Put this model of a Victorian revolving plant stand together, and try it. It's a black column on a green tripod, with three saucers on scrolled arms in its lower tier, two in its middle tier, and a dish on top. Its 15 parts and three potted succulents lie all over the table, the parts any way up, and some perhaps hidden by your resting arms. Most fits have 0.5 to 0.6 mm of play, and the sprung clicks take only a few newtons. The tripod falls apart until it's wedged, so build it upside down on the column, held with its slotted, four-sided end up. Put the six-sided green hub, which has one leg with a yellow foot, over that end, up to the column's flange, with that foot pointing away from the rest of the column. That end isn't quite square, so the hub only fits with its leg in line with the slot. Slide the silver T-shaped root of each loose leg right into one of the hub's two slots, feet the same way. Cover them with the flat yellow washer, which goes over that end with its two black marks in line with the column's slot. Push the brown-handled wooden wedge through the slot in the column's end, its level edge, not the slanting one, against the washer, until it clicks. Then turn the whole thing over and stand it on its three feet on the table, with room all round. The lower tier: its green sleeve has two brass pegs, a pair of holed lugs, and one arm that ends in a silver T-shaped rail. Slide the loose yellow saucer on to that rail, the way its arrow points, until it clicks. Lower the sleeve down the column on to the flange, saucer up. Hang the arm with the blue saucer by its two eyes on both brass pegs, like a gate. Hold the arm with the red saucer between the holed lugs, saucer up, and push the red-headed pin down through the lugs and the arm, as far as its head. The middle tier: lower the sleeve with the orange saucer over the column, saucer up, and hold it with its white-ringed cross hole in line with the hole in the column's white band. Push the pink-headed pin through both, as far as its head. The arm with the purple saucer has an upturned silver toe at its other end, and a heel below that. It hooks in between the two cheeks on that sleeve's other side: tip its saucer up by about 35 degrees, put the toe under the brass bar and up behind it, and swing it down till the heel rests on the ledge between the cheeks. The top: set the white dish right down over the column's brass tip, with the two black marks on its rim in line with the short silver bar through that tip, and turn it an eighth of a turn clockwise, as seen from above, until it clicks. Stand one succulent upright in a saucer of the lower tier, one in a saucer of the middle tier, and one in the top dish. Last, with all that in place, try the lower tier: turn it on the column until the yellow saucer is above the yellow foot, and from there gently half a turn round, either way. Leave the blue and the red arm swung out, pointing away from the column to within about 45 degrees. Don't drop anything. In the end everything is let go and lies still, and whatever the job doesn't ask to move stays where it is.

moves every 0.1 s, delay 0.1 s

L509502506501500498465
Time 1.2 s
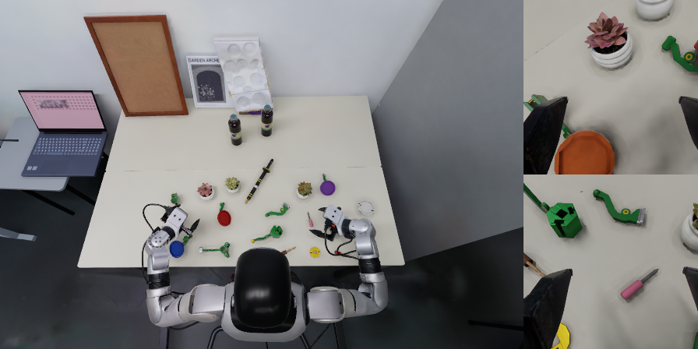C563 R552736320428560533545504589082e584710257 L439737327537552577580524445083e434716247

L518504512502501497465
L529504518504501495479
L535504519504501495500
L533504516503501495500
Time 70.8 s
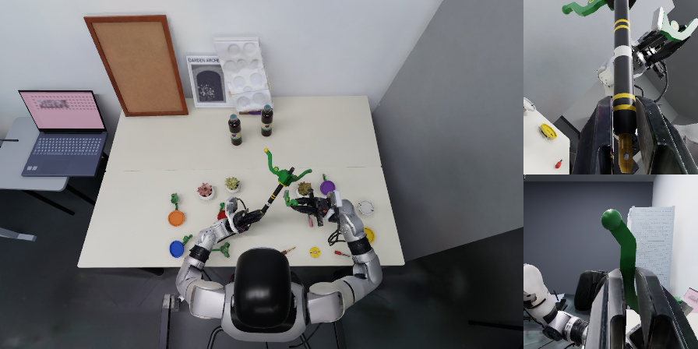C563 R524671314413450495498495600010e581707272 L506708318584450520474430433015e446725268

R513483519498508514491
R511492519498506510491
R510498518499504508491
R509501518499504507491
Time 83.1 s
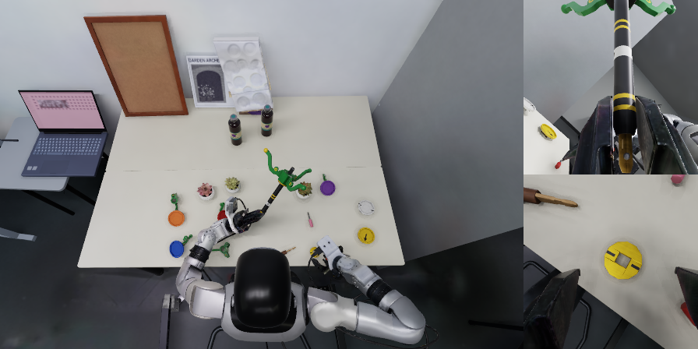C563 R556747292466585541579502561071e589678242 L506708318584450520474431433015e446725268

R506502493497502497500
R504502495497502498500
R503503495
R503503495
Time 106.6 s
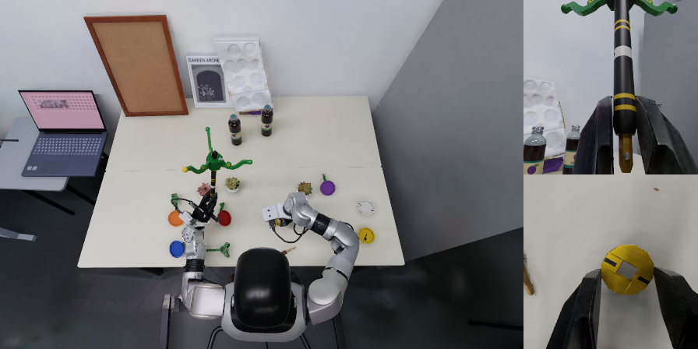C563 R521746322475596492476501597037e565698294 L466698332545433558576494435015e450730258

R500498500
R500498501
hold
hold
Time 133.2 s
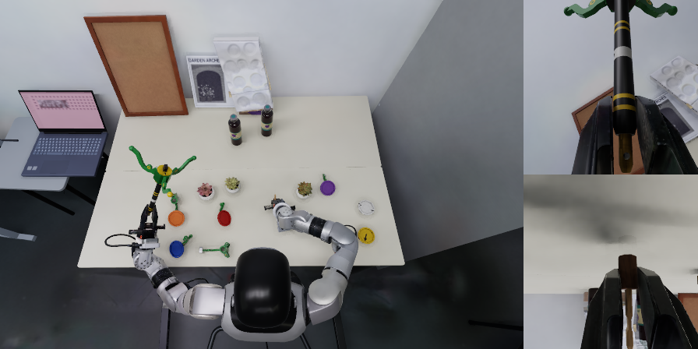C563 R516750345482573566403500474012e564699294 L420695319523439575583553517015e441724255

R498498503
R498498503
R499498503
R499499502
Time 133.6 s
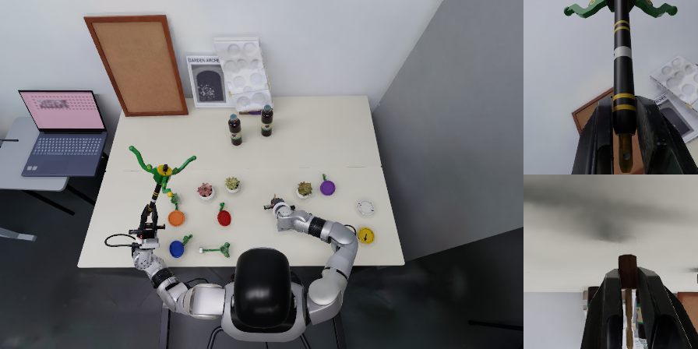C563 R516750346482573566403500474012e564699294 L420695319523439575583553517015e441724255

hold
hold
hold
hold
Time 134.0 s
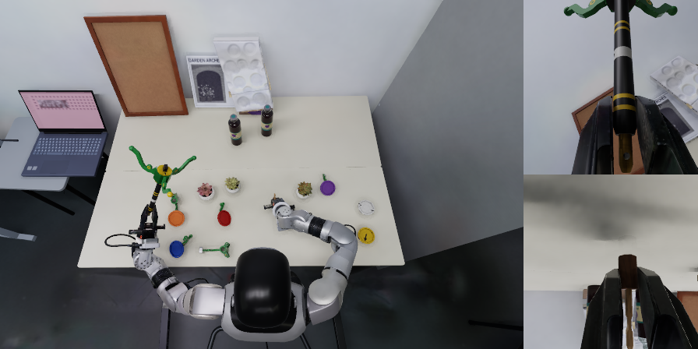C563 R516750346482572567404501474012e564699294 L420695319523439575583553517015e441724255

hold
R500503499
R500506499498500499490
R500507499
R501510497497501499490
R501509497497501499490
R501509497497501499490
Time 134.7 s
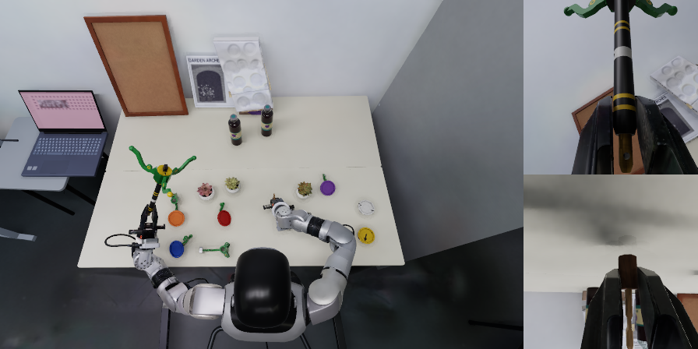C563 R515751346483573566404501474012e563699294 L420695319523439575583553517015e441724255

R502509498
R502510497
R501510497
R501509497
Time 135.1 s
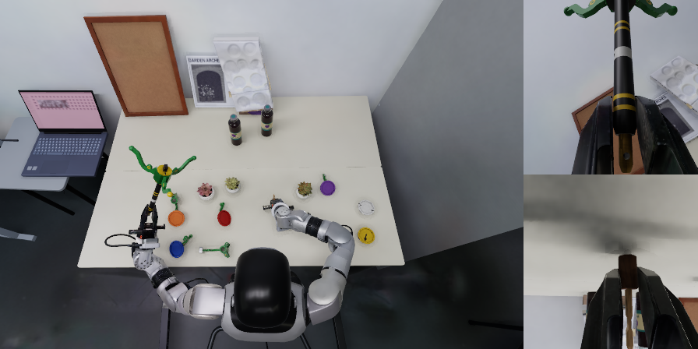C563 R515754346484574565403501474012e562700294 L420695319523439575583553517015e441724255

R501506498
R502504499
R502504498
R502504498
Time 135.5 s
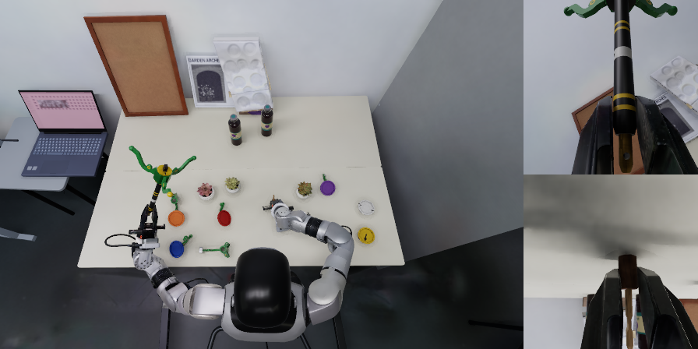C563 R515754346484574565403501474012e562701294 L420695319523439575583553517015e441724255

R502504498
R502504498
R502504497
R501504497
R500502498499499500526
R500501499500499500526
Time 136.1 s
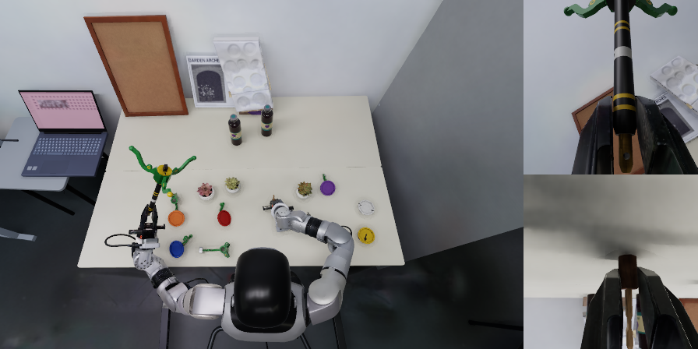C563 R515754346483574565403501475015e562701294 L420695319523439575583553517015e441724255

R500500499500500500519
R500498501
R502488493
R504479485
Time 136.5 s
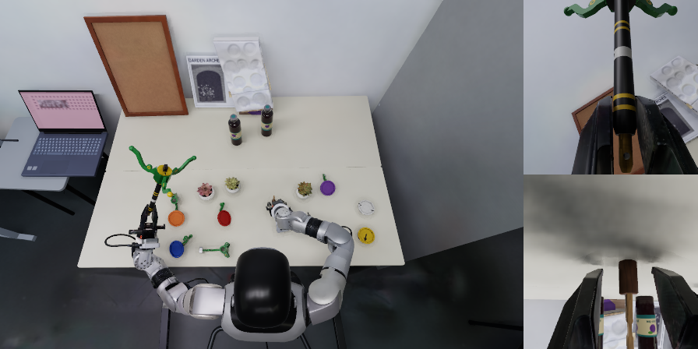C563 R516755346484575565403502474036e562701294 L420695319523439575583553517015e441724255

R501478482498501505500
R497481484496502509500
R494487490493504515510
R494491494491506519510
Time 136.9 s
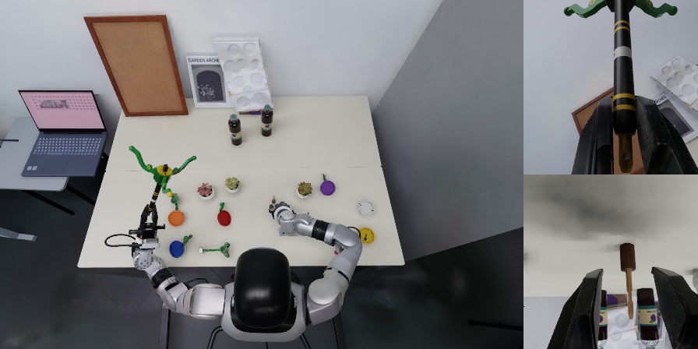C563 R518749340481576563403494477041e568699292 L420695319523439575583553517015e441724255

R492493497490507521505
R492493498490508522500
R492493499490509522500
R494494501490509521500
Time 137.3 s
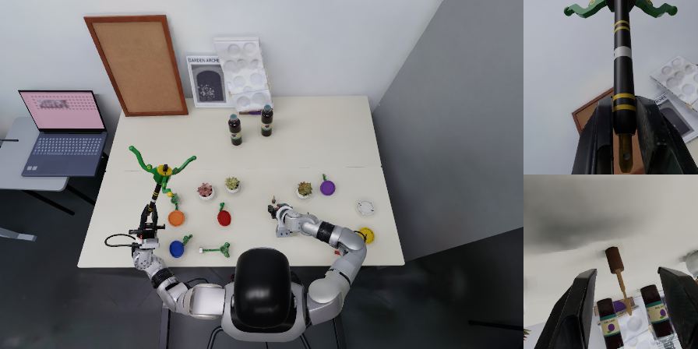C563 R516749339469577556405472486046e570699289 L420695319523439575583553517015e441724255

R494493502491509521500
R494493502491509521500
R495493503491510522500
R495492503491510522500
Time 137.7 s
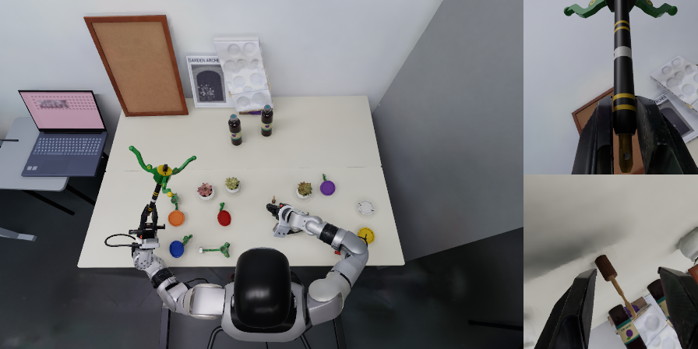C563 R514748338457574552414449500046e572702287 L420695319523439575583553517015e441724255

R496491503491510521500
R496491503492510521500
R496491504492511521500
R496491504492512521500
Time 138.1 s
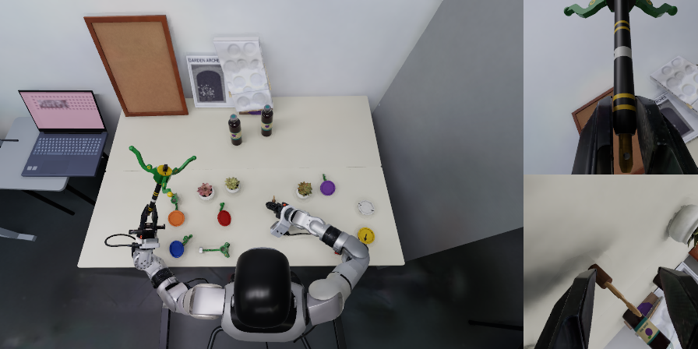C563 R513748338446567550429431516046e573704284 L420695319523439575583553517015e441724255

R496489505492512521500
R495490504492511521500
R496490506493512521500
R496490507493513521500
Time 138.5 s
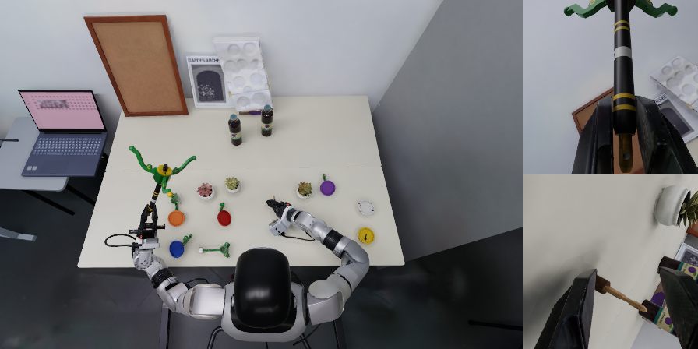C563 R512747339437557553453418533046e574708281 L420695319523439575583553517015e441724255

R498491506496509514500
R499492504498504508500
R499494502500501503500
R499496501
